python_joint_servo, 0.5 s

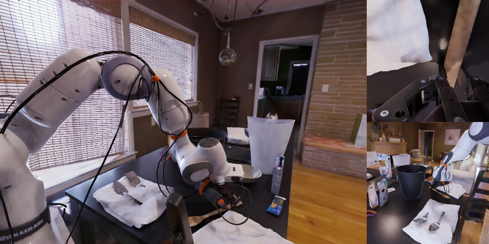R joints -30 44 8 -113 9 182 -19, 647 -262 15, 42 -9 -90, 24 97 1, 23. Camera 9 -600 524, 69 69 -20, 71 -71 1
arm.servo_j([-0.525, 0.769, 0.147, -1.969, 0.155, 3.173, -0.338])
arm.gripper.move(0.023)

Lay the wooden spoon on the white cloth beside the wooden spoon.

arm.servo_j([-0.532, 0.778, 0.148, -1.955, 0.150, 3.175, -0.339])
arm.gripper.move(0.000)
